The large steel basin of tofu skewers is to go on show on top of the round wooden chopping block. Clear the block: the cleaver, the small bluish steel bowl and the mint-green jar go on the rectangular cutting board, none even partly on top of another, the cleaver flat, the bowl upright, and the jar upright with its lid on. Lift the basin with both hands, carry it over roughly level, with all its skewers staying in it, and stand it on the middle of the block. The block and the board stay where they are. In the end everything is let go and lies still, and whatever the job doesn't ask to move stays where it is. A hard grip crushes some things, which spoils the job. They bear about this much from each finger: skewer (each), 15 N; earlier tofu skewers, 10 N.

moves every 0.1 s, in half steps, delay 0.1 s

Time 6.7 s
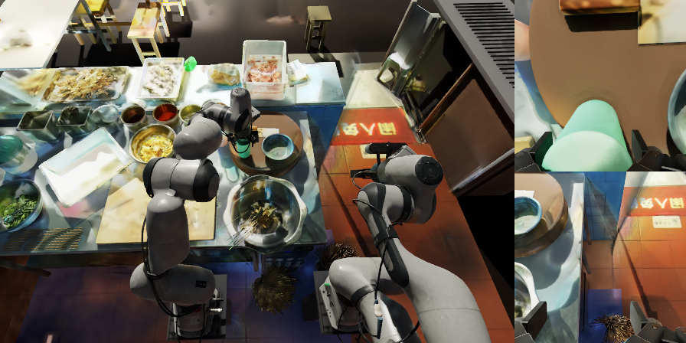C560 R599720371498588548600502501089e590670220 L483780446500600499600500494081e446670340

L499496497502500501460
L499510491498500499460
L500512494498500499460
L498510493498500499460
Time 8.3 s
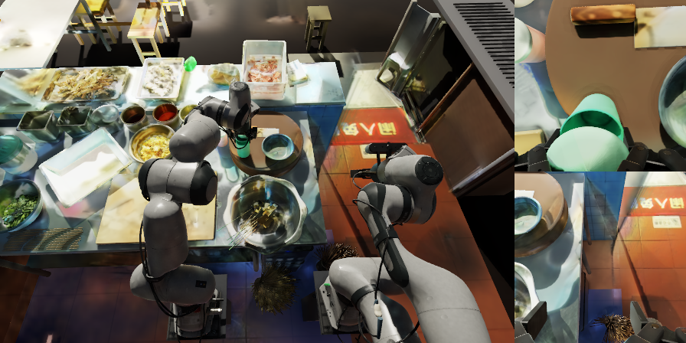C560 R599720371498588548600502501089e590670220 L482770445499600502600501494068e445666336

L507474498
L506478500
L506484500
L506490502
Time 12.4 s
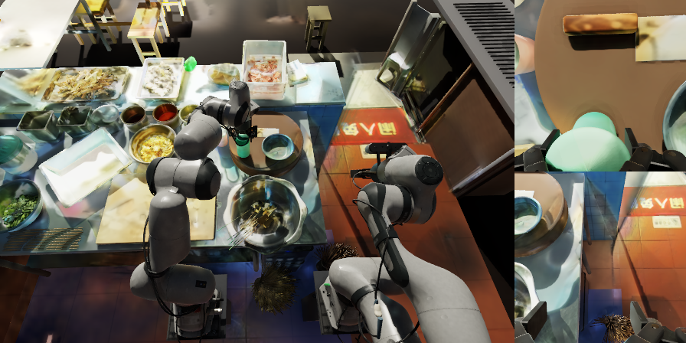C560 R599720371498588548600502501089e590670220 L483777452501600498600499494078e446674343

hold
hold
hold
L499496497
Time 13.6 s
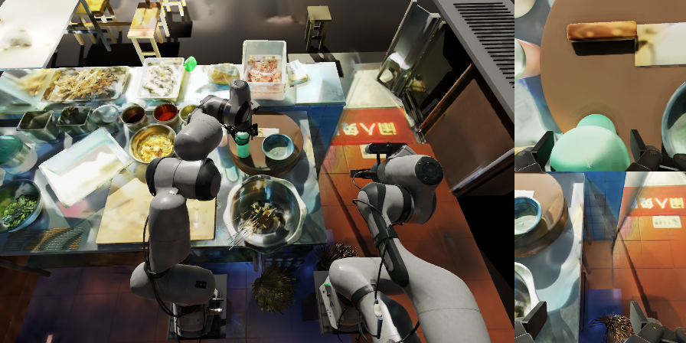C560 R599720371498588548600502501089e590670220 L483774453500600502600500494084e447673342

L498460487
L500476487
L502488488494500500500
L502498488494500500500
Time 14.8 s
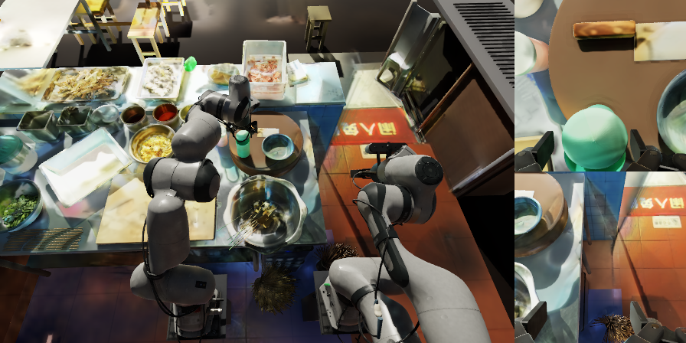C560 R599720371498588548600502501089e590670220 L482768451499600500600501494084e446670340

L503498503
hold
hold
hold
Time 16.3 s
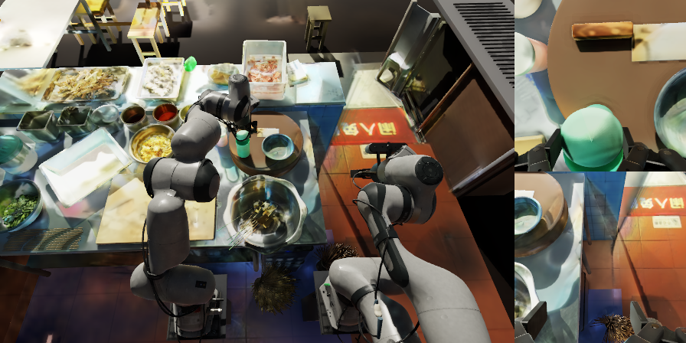C560 R599720371498588548600502501089e590670220 L482767451500600500600500494068e446670340

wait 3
L500498500
L500494500
L499494491
L499494485
L499494479
L496494473
L495494469
L493494464
L494494462
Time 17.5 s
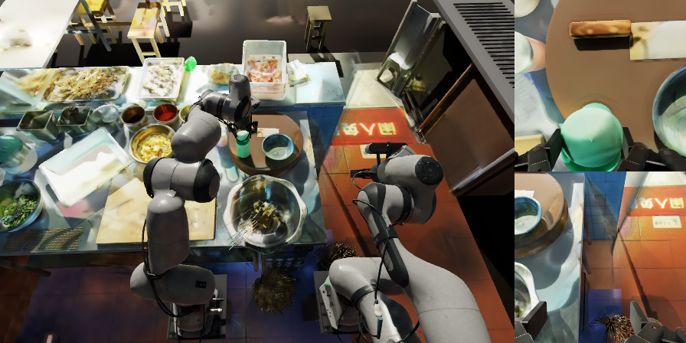C560 R599720371498588548600502501089e590670220 L483767450500600499600500494068e446670340

L492494468
L492496474
L494496479
L495496484
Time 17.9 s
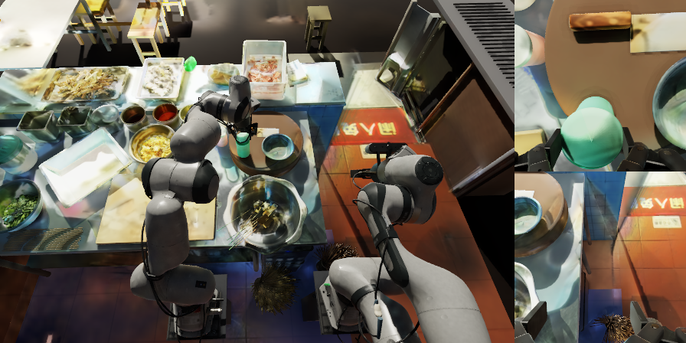C560 R599720371498588548600502501089e590670220 L483767448500600498600500493068e446668338

L494496485
L494496487
L496496488
L496498488
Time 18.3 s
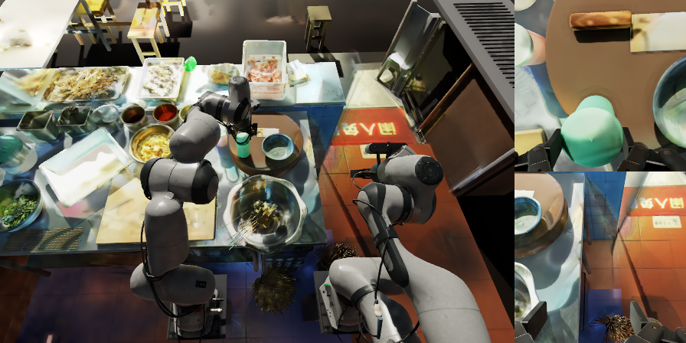C560 R599720371498588548600502501089e590670220 L482767447500600499600500494068e446667337

L499502491
L500504494
L501504498
hold
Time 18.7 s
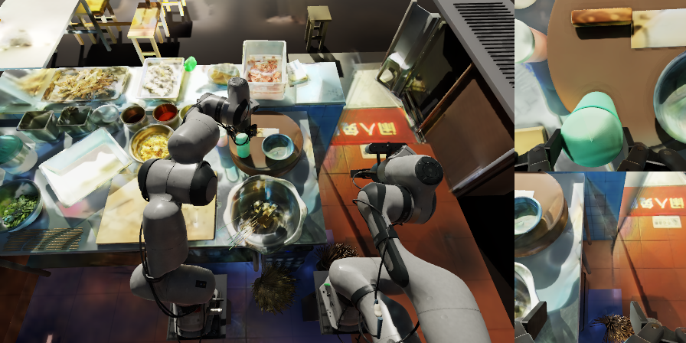C560 R599720371498588548600502501089e590670220 L482766445500600500600500493068e445665336

L501500504
L501500504
L501500504
L501500504
L501500504
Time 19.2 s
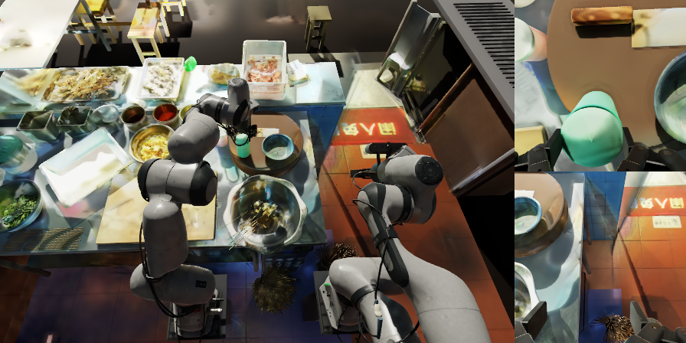C560 R599720371498588548600502501089e590670220 L482767445500600500600500494068e445665336

L501500504
L501500504
L502502507
L502502507
L502504507
L502508507
L502510507
L502512507
L502512507
L502512507
L502510507
L502510507
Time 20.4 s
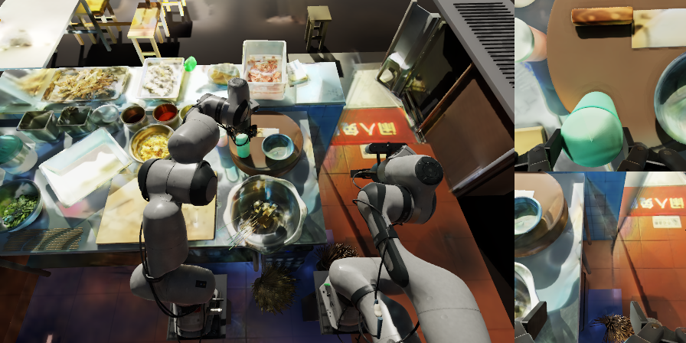C560 R599720371498588548600502501089e590670220 L482767445500600500600500494068e445666336

L502508507
L501504504
L501502504499500502522
L501500503499500502522
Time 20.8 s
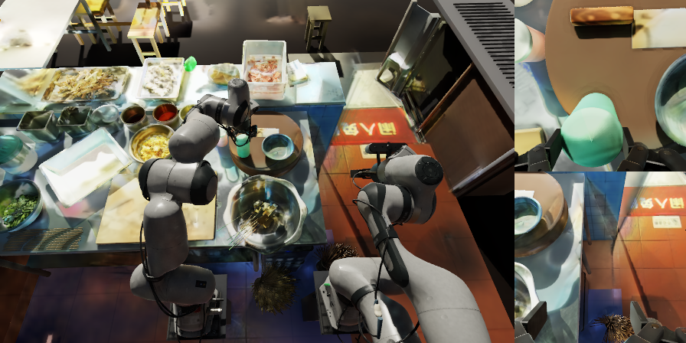C560 R599720371498588548600502501089e590670220 L482768446500600500600500494068e445666337

L499498502499500502522
L500498500499500502515
L497500497499500502505
L496500494
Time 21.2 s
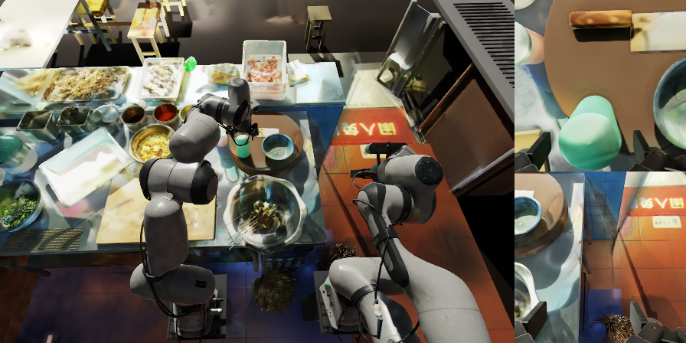C560 R599720371498588548600502501089e590670220 L483768447501600500600499494089e446667337

L496500494
L496500494
L496500494
L496500494
L497500495
L497500495
L499488496
L499476497
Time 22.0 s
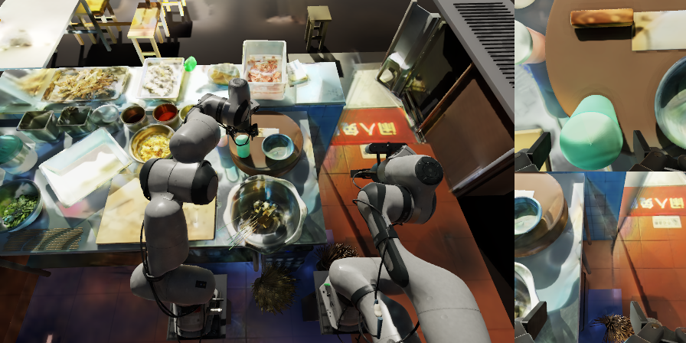C560 R599720371498588548600502501089e590670220 L482768446500600500600500494089e446667337

L496466499496486492500
L494458500494472487500
L493464502490462480500
L491474503487456475500
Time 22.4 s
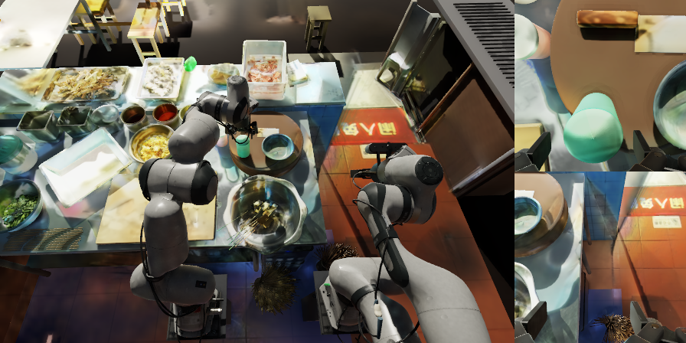C560 R599720371498588548600502501089e590670220 L482765446502600498600498502089e445666337

L491486503483452474500
L492494504482452473500
L497498508482452473500
L501502511482452473500
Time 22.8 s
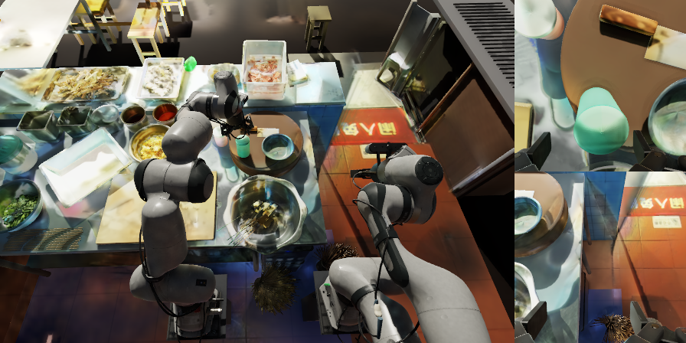C560 R599720371498588548600502501089e590670220 L479763446513599492596489526089e442667338

L502504513479452474500
L502504513477452475500
L501502515477452475500
L501502517474452477500
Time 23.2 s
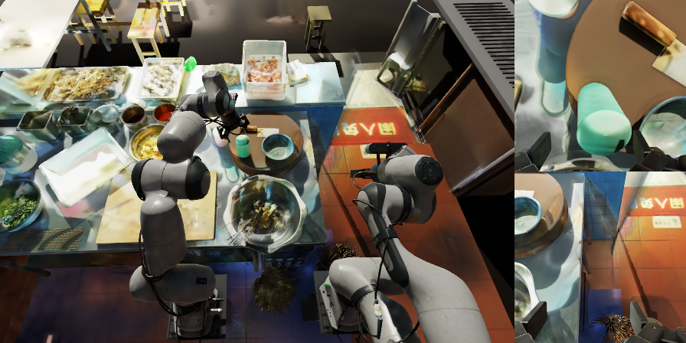C560 R599720371498588548600502501089e590670220 L477764446526596487585484550089e439669340

L499500516474452477500
L498500518472454476500
L498500518471454478500
L498498520470456477500
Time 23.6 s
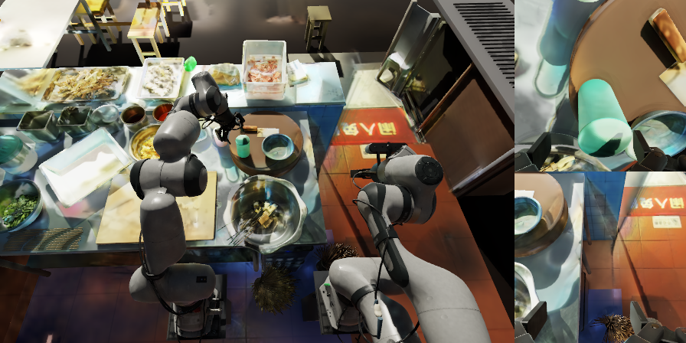C560 R599720371498588548600502501089e590670220 L476765446538591481569486572089e436673343

L499498521473460480500
L499498521475464481500
L502496520478470484500
L502494520482474486500
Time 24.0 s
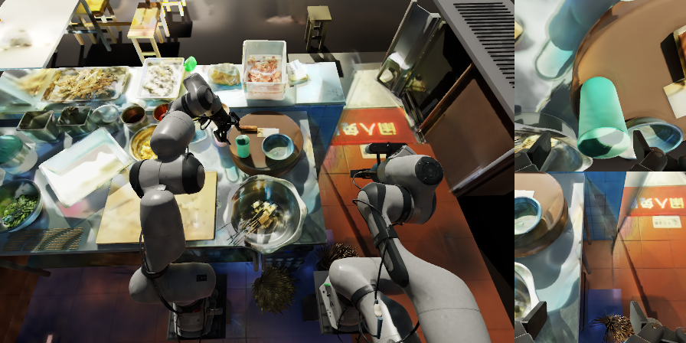C560 R599720371498588548600502501089e590670220 L474766446547585477552494585089e433678347

L502494520484478486500
L503492518485480487500
L503492518491486489500
L503492516497492491500
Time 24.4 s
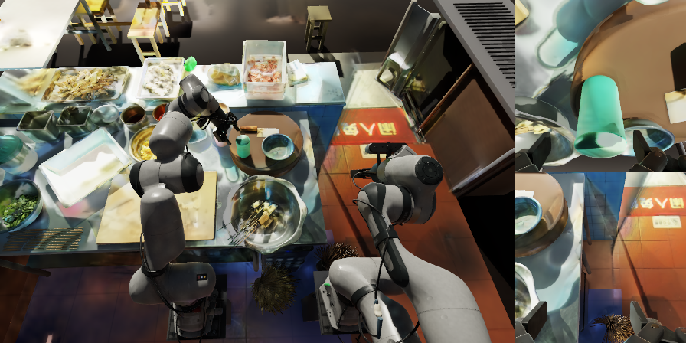C560 R599720371498588548600502501089e590670220 L474766447553581474543501591089e432681349

L504492514501496492500
L504490514501496492500
L504490512501496492500
L503492511500498494500
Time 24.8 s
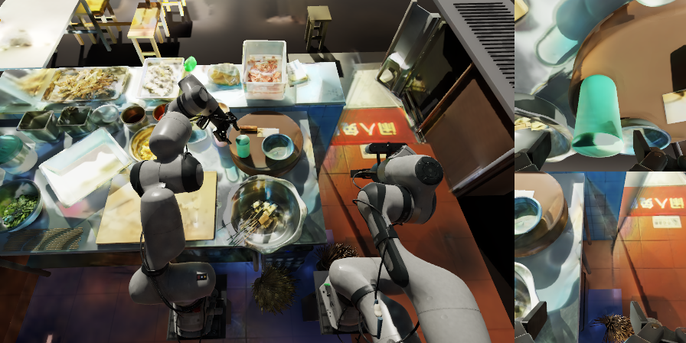C560 R599720371498588548600502501089e590670220 L474766448555580475540501591089e431682349

L500496506
L501500504
hold
hold
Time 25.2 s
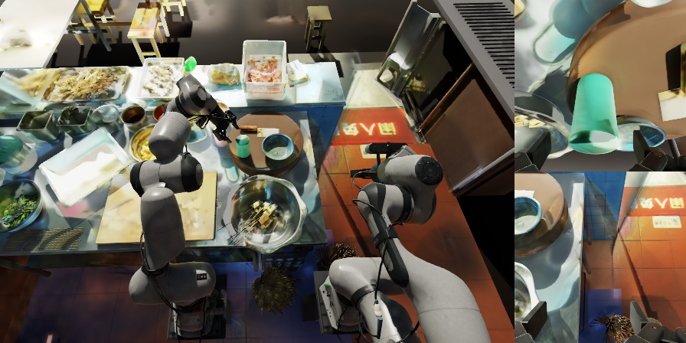C560 R599720371498588548600502501089e590670220 L474765449556579475540501592089e431683350

hold
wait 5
L516522490
L531544483
L540558480
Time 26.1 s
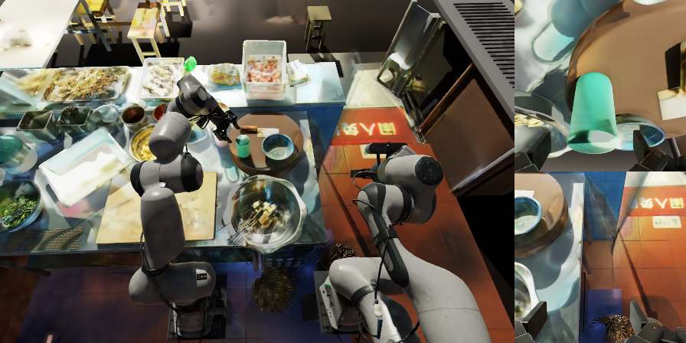C560 R599720371498588548600502501089e590670220 L475766449557578474540501592089e431684350

L544566481
L539558485
L532550487506498502500
L521536492508500503500
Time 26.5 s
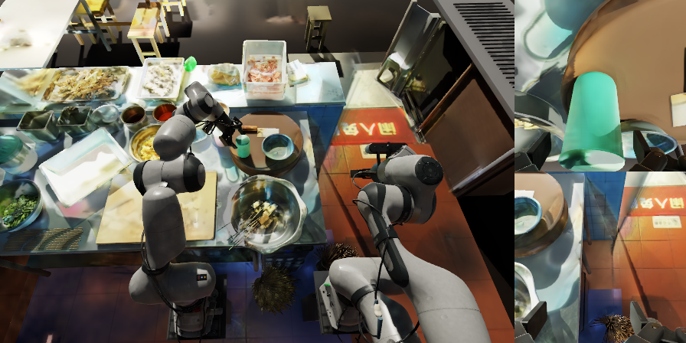C560 R599720371498588548600502501089e590670220 L481774446557577473540503592089e432684350

L512526496508500503500
L505516497508500503500
L502510501508500501500
L500508500506500500500
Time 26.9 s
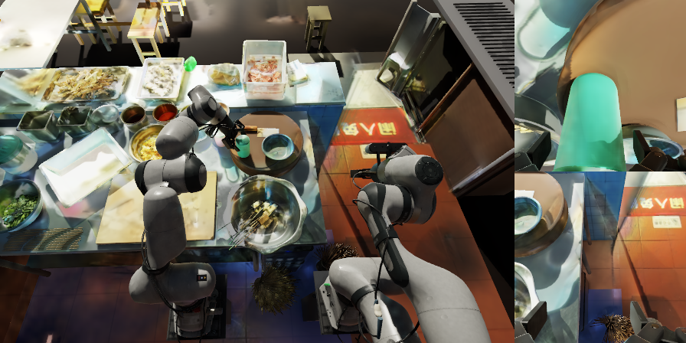C560 R599720371498588548600502501089e590670220 L483777445557578473540503592089e433684351

L500506500506500502500
L500506500506498502460
L501504498506500502460
L499500496504500501460
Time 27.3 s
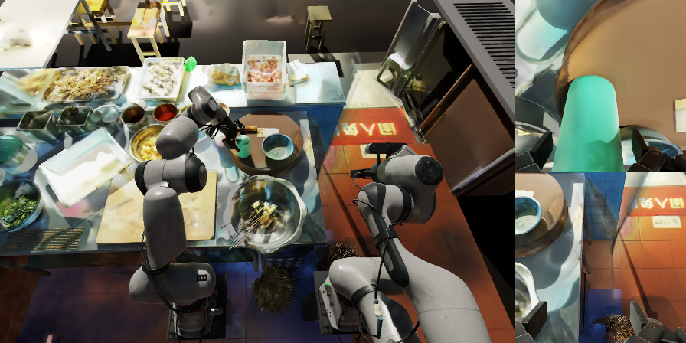C560 R599720371498588548600502501089e590670220 L484778445557578474540501592081e433684350

L499498496502500501460
L499496497502500501460
L498496499499500502460
L498496499499500502460
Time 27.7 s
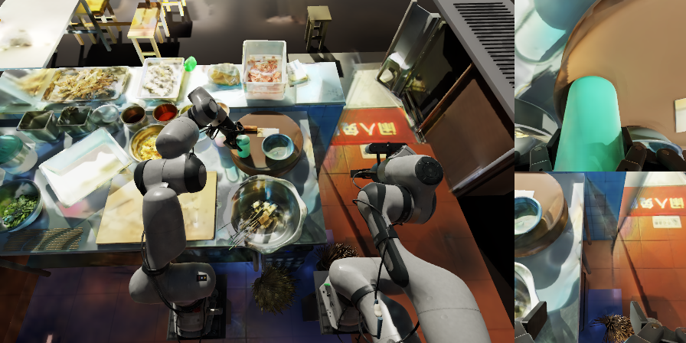C560 R599720371498588548600502501089e590670220 L484778445557578475540500592065e434683350

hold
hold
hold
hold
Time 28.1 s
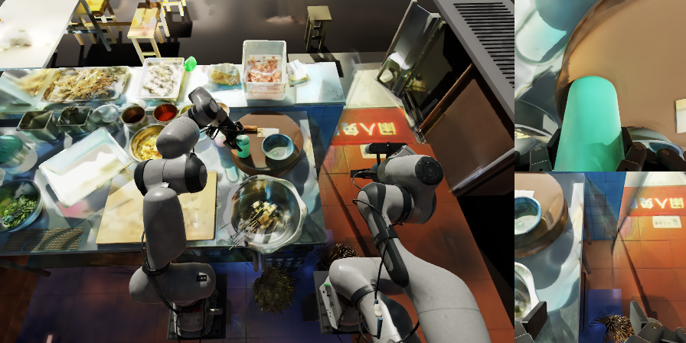C560 R599720371498588548600502501089e590670220 L483778445556579475540500592065e434682349

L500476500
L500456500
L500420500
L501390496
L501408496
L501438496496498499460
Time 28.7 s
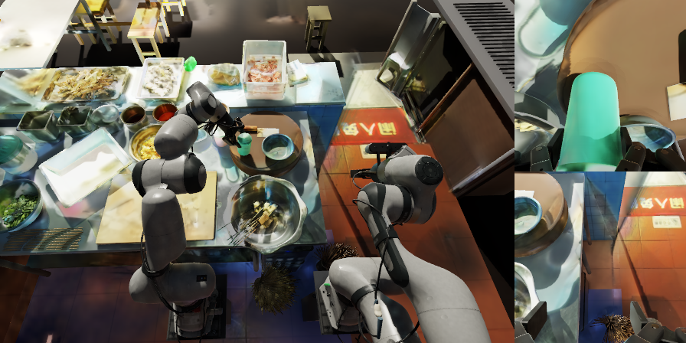C560 R599720371498588548600502501089e590670220 L483769445556579477540498591059e434679347

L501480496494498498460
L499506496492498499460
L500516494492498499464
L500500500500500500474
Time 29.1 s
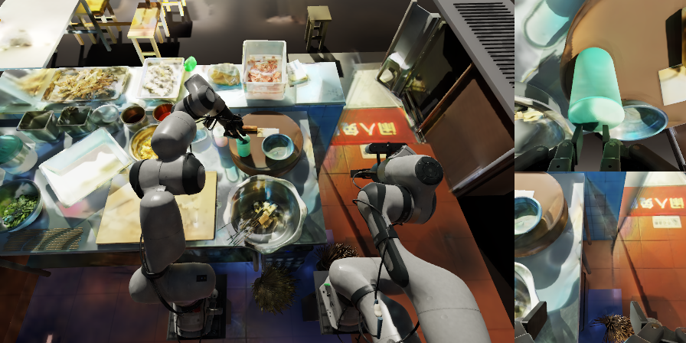C560 R599720371498588548600502501089e590670220 L483762445556580477541498591021e434676345

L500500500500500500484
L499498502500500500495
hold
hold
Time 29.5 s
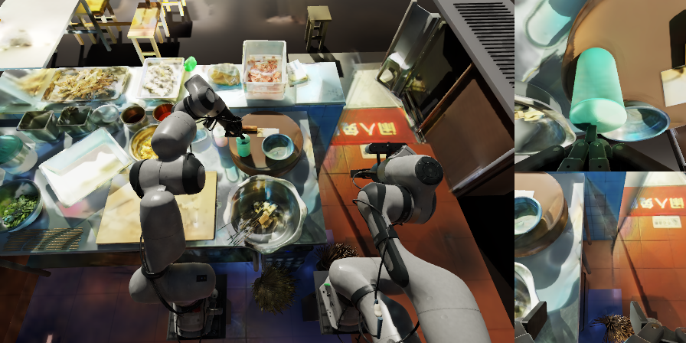C560 R599720371498588548600502501089e590670220 L483762445556580477540499591000e434676345

L499498502500500500540
L499496502500500500540
L499496502500500500540
L500498500500500500540
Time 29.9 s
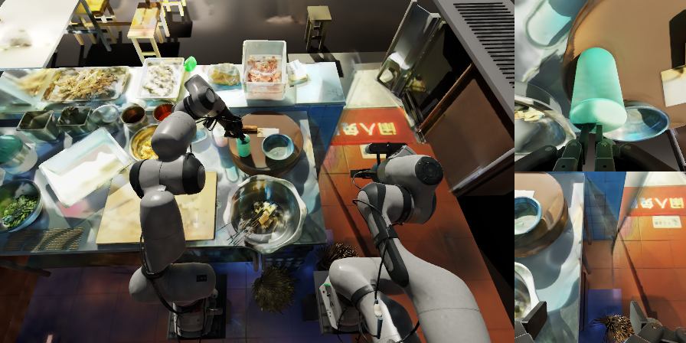C560 R599720371498588548600502501089e590670220 L483762445556580477540499591017e434676345

L500498500500500500540
L502498501500500500540
L502498501500500500540
L500498500500500500537
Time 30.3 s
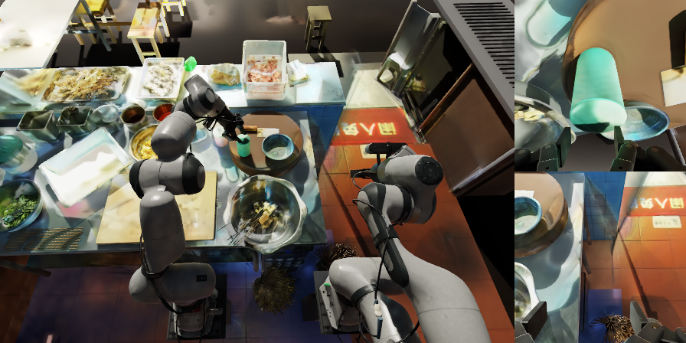C560 R599720371498588548600502501089e590670220 L483762445556579477540498592056e434676345

L500498500500500500527
L499500502500500500518
L500500500502500501508
hold
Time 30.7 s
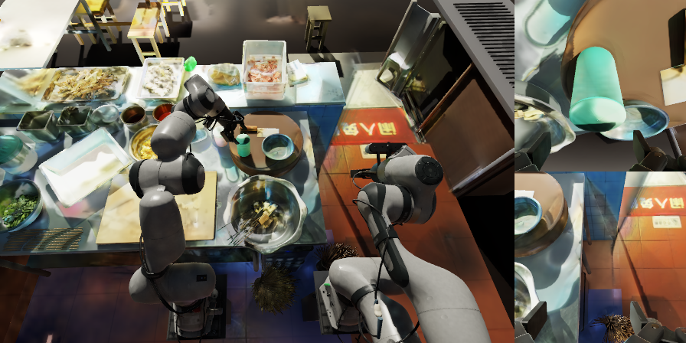C560 R599720371498588548600502501089e590670220 L484762445556579477540498592089e434676345

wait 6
L501516504497500501500
L501528511496500501500
L503548511
L503560511
L503562516
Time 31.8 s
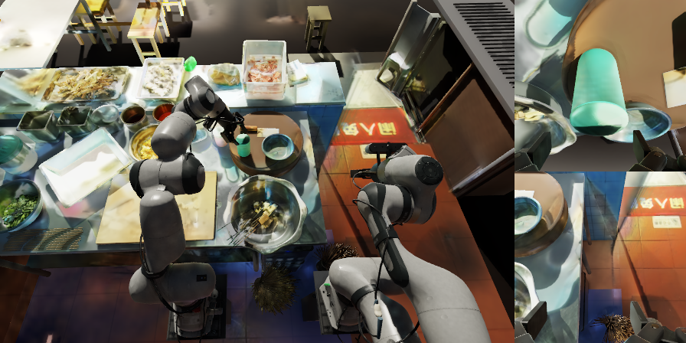C560 R599720371498588548600502501089e590670220 L483764444556579476540499591089e434677346

L503558516
L505548516
L505538516
L505532516
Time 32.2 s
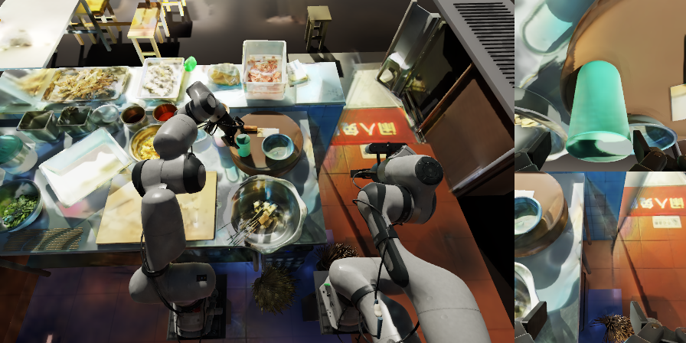C560 R599720371498588548600502501089e590670220 L483771444556579475539501592089e434680348

L506530515
L504530514
L504528514
L504526514
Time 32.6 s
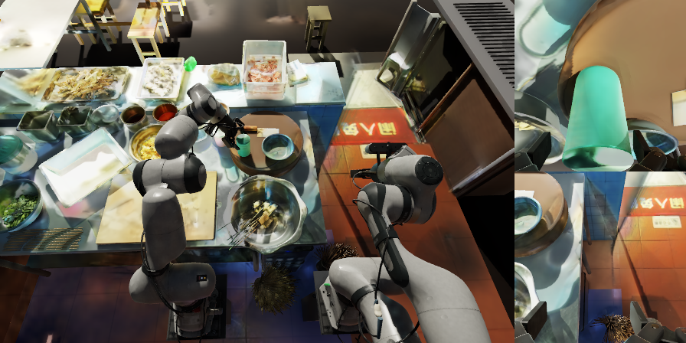C560 R599720371498588548600502501089e590670220 L483774445556579475539502592089e434681349

L504526514
L504522514
L504518514
L504516512
